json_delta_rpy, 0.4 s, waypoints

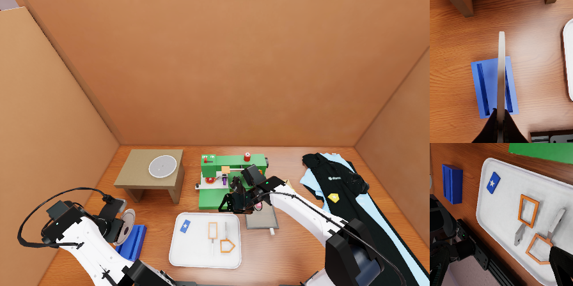R 254 30 173, -10 69 -71, 22 -68 -69, 87. L 165 435 221, 37 2 -93, -15 -99 -8, 5. Camera -41 52 863, 70 5 -71, 3 -100 -3

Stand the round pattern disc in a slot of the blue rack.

{"right": {"position": {"x": -11.4, "y": -6.3, "z": -10.9}, "rotation": {"roll": -0.2, "pitch": -12.4, "yaw": 8.8}, "grip": 0.96}, "left": {"position": {"x": -12.8, "y": 54.9, "z": -2.8}, "rotation": {"roll": -1.8, "pitch": 5.1, "yaw": 9.1}, "grip": 0.00}}
